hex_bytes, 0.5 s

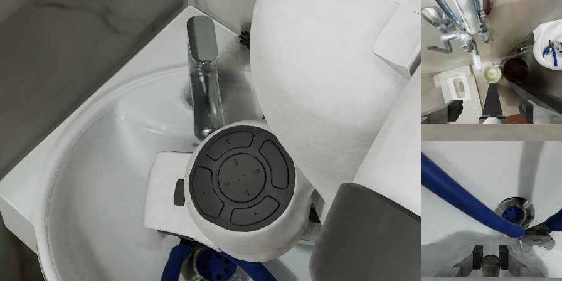R 56 827 433, 11 92 37, -98 4 19, 21. L -216 456 -27, -1 100 -2, 79 2 61, 78. Camera 771, 1 85 53, 100 -1 0

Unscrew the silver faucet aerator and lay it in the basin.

80380C87B800800800C84800800800800800800000
